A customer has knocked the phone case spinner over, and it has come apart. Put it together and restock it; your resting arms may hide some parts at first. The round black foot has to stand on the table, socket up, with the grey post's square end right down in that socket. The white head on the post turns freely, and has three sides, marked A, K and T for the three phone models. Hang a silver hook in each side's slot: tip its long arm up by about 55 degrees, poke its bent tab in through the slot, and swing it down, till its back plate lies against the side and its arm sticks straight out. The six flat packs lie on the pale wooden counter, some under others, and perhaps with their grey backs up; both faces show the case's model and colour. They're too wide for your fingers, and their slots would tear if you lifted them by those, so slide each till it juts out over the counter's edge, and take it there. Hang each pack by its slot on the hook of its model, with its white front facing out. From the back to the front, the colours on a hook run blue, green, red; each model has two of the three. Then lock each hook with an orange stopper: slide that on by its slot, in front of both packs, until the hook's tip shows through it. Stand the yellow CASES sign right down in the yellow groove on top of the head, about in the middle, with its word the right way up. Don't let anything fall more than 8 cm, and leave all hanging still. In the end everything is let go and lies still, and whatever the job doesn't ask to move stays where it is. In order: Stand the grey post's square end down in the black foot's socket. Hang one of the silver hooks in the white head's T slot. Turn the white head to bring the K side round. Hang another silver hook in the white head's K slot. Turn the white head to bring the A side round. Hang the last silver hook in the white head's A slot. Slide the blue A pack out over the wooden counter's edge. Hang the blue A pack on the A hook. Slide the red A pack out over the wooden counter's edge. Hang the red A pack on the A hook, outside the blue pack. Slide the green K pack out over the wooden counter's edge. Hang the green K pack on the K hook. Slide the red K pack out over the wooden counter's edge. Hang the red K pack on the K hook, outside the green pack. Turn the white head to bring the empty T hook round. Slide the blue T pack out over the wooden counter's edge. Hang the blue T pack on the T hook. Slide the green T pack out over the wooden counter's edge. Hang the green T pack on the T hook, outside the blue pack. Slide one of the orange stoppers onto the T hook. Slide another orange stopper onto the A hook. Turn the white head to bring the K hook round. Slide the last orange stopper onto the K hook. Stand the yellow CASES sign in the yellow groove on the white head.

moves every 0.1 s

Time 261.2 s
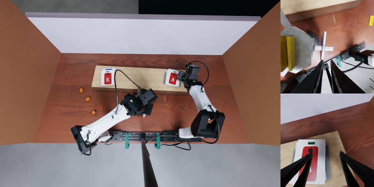C570 R592689355516573567596505471069 L519671284532594511590474464016

R499500536495506503500 L510476511494495485500
R498502546494507503500 L510473516493493484500
R498503533496506502500 L509477510495495487500
R498503533496506502500 L507480513493495488500
R498502536495506502500 L504482518492494488500
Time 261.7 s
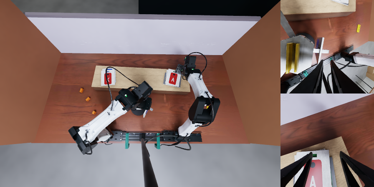C570 R592692368518580557593505464069 L520666289544589507587459475016

R497503546494507503500 L502482525491492487500
R497504532496505502500 L504488517492495491500
R497504530497505502500 L502488522491494489500
R497503530496505502500 L498485529489492486500
R496502530498505501500 L497486528490492488500
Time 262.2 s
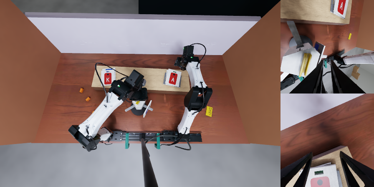C570 R592693382519585549591504458069 L517662300555584505584446491016

R494505517498503501500 L496485527490493486500
R492504506497501501500 L493483529490493485500
R493500503 L492483528491493486500
R492500500499499500500 L490482527492494485500
R489503495497498500500 L488481527492494484500
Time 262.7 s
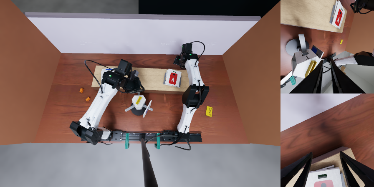C570 R590694383518587546590503457069 L511657312567574505574433508016

R488504492496498501500 L486481528493493484500
R489505491496498501500 L485480528495494484500
R490505491497497501500 L483479527495494483500
R490506489496497501500 L480478528496494483500
R489504489496497501500 L478479527496494483500
